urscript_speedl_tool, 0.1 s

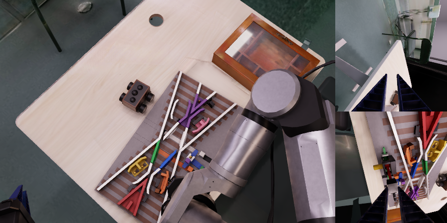R 55 910 121, -1 95 30, -79 -19 59, 22. L -365 909 111, -27 57 78, -19 -82 54, 21. Camera 1024, 0 94 34, 100 0 0

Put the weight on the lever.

speedl(in_tool([0.004, 0.000, 0.004, 0.00, 0.00, 0.00]), a=5) # right
rq_move(211) # right
speedl(in_tool([0.000, 0.000, 0.000, 0.00, 0.00, 0.00]), a=5) # left
rq_move(202) # left
